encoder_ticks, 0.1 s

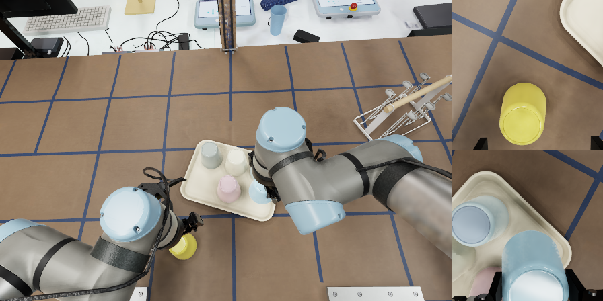R joints 111 -89 121 -123 -90 83, 373 -94 139, 0 0 -100, -89 -45 0, 61. L joints -111 -73 -137 -61 90 -48, 244 133 137, -1 0 -100, 45 -89 0, 87. Camera 181 -22 795, 42 4 -91, -2 -100 -5
3306,1040,3421,652,1024,2996,61,787,1222,493,1352,3067,1502,87

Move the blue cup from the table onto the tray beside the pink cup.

3314,1048,3421,644,1023,3004,20,792,1233,479,1357,3067,1508,88
